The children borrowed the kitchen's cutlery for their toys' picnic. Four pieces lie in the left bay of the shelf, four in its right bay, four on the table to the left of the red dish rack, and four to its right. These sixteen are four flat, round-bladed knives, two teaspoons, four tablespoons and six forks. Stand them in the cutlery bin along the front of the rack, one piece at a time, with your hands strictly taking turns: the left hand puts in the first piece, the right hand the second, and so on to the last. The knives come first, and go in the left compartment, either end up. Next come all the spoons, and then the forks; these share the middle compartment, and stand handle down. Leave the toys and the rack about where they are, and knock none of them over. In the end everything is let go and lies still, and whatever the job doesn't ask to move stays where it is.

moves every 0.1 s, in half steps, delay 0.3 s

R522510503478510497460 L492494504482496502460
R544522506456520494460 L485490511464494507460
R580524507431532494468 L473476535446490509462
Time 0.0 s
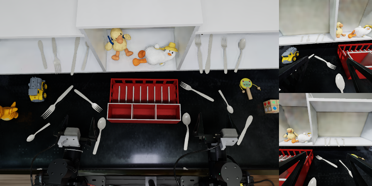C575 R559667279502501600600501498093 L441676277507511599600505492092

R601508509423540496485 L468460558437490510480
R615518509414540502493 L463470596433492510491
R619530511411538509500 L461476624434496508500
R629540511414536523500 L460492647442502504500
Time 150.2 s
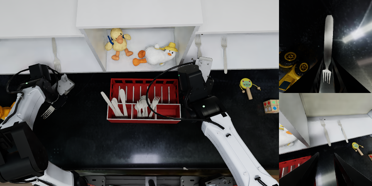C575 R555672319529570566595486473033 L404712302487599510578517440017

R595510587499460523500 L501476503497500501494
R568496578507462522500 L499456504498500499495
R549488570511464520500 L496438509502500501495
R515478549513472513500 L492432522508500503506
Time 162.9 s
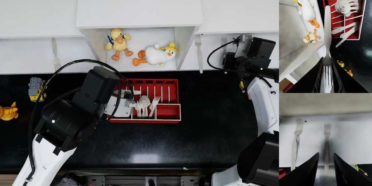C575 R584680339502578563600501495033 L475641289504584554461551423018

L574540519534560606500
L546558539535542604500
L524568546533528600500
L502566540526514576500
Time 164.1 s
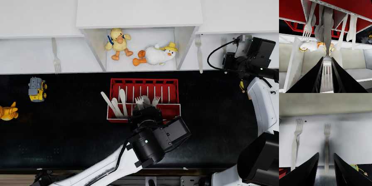C575 R584680339502578563600501495033 L496664286479565573404499474018

L497532508504498512500
L499516512505498511500
L502512511505498511500
L500512510505498511500
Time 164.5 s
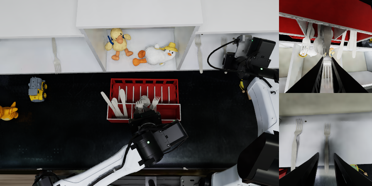C575 R584680339502578563600501495033 L495672285479565573403498474018

L500512510505498511500
L500508510504498508500
L499500509
L500496507
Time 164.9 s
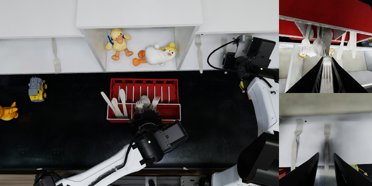C575 R584680339502578563600501495033 L496673285477564573404495474018

L501496506
L501496506
hold
hold
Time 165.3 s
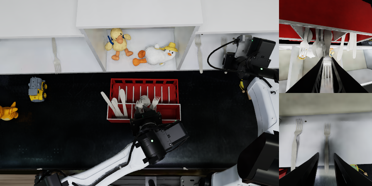C575 R584680339502578563600501495033 L495674286475562574404493473018

hold
hold
hold
hold
L503496499
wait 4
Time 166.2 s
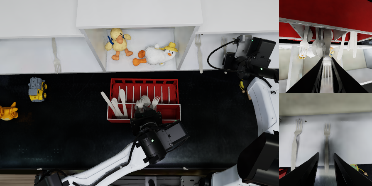C575 R584680339502578563600501495033 L496673286475562574404494473018

hold
R500520507 L500500500498500499522
R500538514 L498502499498500499522
R501552516 L503482485498502499512
R500558510 L507460468
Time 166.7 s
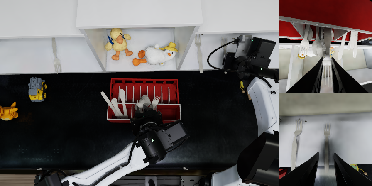C575 R584680339503578563600501495033 L496673287475562575404494473028

R499554502 L501424457500494486500
R498550496 L495398451504484469500
R497544491 L457398485513456439500
R495540489493500500500 L426406520520434414500
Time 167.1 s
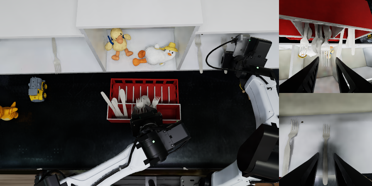C575 R585685343503576565600500495033 L496668283474563573404490474039

R496532488 L396434545522416408506
R495528489 L383456558522408411506
R495526489 L387480558523408414500
R495524489 L392492559528408413500
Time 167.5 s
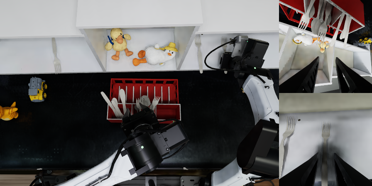C575 R585688343503577564600500495033 L486653286474564572417522449042

R495526489494498501495 L392504555530408414500
R495524489494498501495 L390518548529408416500
R494520491497498501491 L388540542526410416500
R496516492497500501491 L392554540526410413500
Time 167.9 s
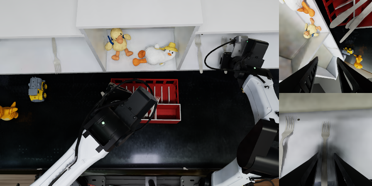C575 R585688343503577564600500494031 L466649299465566567468559425045

R497516491494500501491 L396566535527412412500
R498516489494500501491 L401576534526412409500
R501516488494500501491 L407590536525414408500
R503514488494502501493 L414600540526416406500
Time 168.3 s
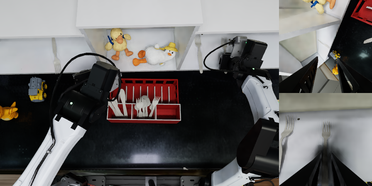C575 R585689344503576565600500495019 L444654309460570560532572438045

R505498486494502498495 L417612550525420403500
R503482485494502498495 L418614555526422402500
R505464479496502499495 L424600562528432406500
R506446477498502499506 L433590566529440411500
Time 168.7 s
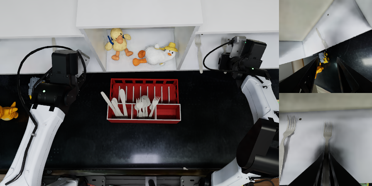C575 R584689344502576565600501496011 L424664319464575556581555479045

R504438483 L455566559524458427500
R504430491507500497500 L473542554522470440500
R506432502512500496500 L496510541517486461500
R508432510515500496500 L509494526514494476500
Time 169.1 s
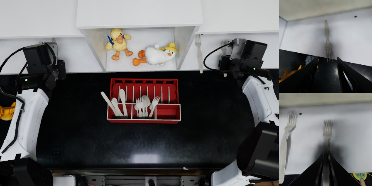C575 R583689338501581559600502495011 L407678329473578557596519519045

R508434513515500496500 L514494512509500484500
R508434513515500496500 L512498508505502489500
R509434516517500497500 L510498507504502491500
R509434516517500497500 L507498507503502492500
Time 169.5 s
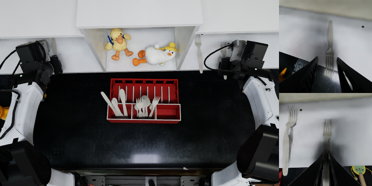C575 R583688337501582557600502495011 L406680334479577560596505527045

R509438516515500496500 L505498506503500495500
R508454513512500496500 L502500504
R507476507507500497500
R505496503 L501504498
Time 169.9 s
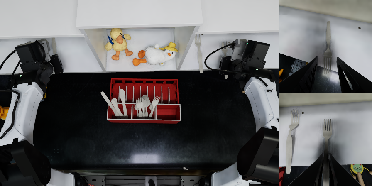C575 R583683338502580560600501495011 L407679334482577561596501527045

R503502502 L499504497
L499504497
L499504497
L498504499
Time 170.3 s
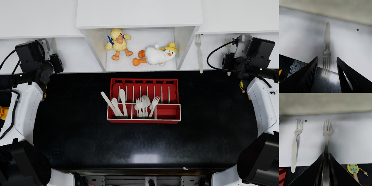C575 R584680338503578563600501495011 L407679335482577562596500527045

R502504501 L498504499
L499504497
R499504502 L499504497
hold
R499504502
L499504497
L499504497
R500504500 L499504497
R500504500 L499504497
R498504499 L499504497
R500504500 L499504497
R492496470499522502500 L499504497
R483488440499544502500
R473484391503574502500
R460476361509594501500
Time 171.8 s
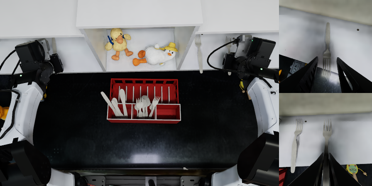C575 R585680339504578563600500494011 L407679335482577562596500527045

R464498344513600502500
R472526335513600502500
R478568334505586503500
R478586342502572501500
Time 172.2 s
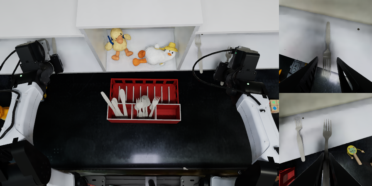C575 R576676321525576560592500461011 L407680335482577562596500527045

R481594351500556500500
R479598357500546500500
R488592380500534500500
R493588401501528498500
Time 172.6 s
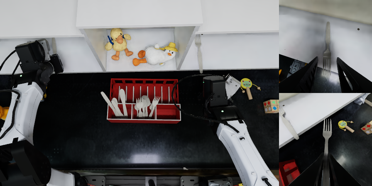C575 R569689297542578547575500433011 L407680335482577562596500527045

R503576436504520498500
R507570461504514498500
R513560470498510496500
R514552466493506493500
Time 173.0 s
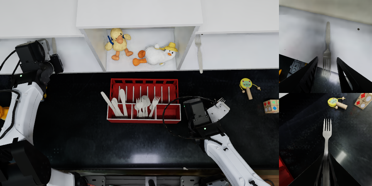C575 R565702283545578542566502425011 L407680335482577562596500527045

R513534467493504493500
R513524467493504493500
R512516472493504493523
R512516472496502492523
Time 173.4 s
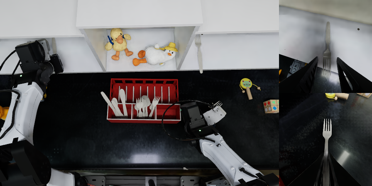C575 R565709283546578542564504423011 L407680335482577562596500527045

R511516474496502492513
R512514472493502493500
R509512477495502494500
R506508485
